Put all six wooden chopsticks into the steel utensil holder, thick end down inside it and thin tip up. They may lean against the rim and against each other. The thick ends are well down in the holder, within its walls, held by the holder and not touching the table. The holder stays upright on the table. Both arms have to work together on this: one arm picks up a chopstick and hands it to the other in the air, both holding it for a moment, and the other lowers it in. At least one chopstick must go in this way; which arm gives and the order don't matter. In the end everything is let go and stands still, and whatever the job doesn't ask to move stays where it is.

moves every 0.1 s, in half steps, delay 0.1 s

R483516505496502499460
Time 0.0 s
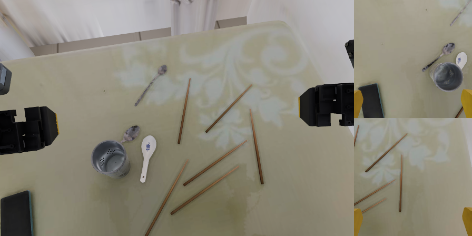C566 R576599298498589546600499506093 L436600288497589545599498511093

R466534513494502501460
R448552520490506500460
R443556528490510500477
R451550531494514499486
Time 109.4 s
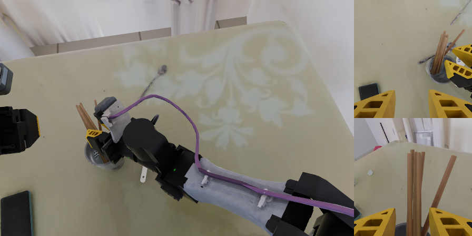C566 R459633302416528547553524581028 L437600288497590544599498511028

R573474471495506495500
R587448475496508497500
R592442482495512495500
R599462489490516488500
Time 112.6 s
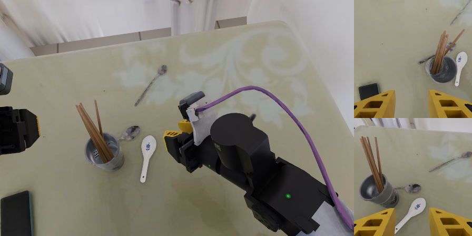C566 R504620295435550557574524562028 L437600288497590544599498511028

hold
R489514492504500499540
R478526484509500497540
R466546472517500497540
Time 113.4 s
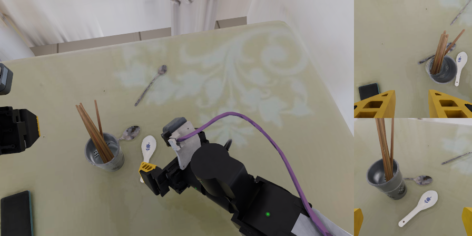C566 R497628287433549556571518568092 L437600288497590544599498511028

R472544496525508498500
R470550495523508497500
R467542501524510500500
R458548500524508500500
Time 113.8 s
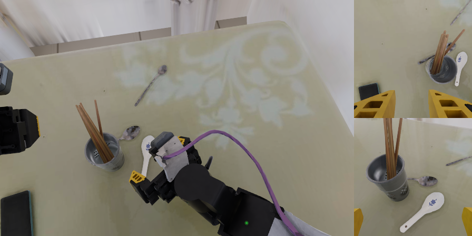C566 R490635284433545559570511570092 L437600288497590544599498511028

R457554502520508499500
R460548508520510501500
R460542508520510503500
R461540504518508503500
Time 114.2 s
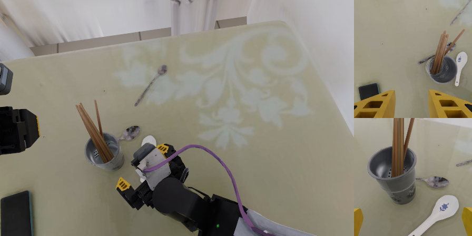C566 R482644283434544561570506571092 L437600288497590544599498511028

R463536504518508503500
R473518506516508504500
R474508508515508506500
R472500508515508506500
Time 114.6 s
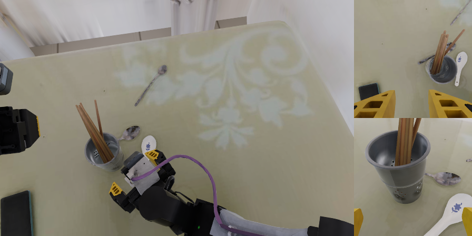C566 R477652282435543562570503571092 L437600288497590544599498511028

R471502508515506506500
R477506505514506504500
R487504506512506504500
R487502506512506504500
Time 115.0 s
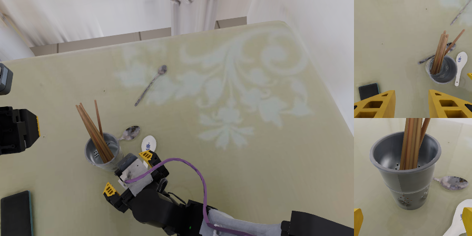C566 R473653282434541563570502571092 L437600288497590544599498511028

R487502506510506502500
R485506504510506502500
R486510502510506502500
R490510502510506502500
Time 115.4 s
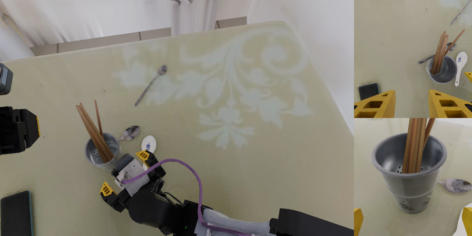C566 R471654282434540564570502571092 L437600288497590544599498511028

R495506503510506500500
R499500504508506501500
R499496504508506501500
R499498504508506501500
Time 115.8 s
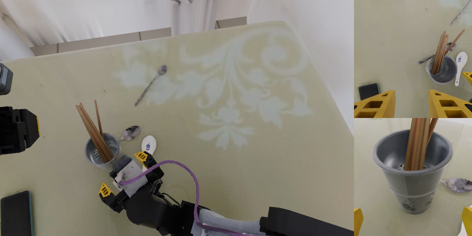C566 R470655282434540564570501571092 L437600288497590544599498511028

R499498504508506501500
R500500502506506501500
R502502502504504499500
hold
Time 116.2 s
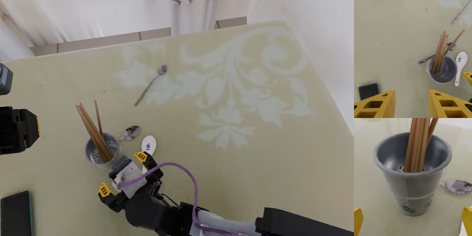C566 R470655282435537567572500570092 L437600288497590544599498511028

hold
hold
hold
hold
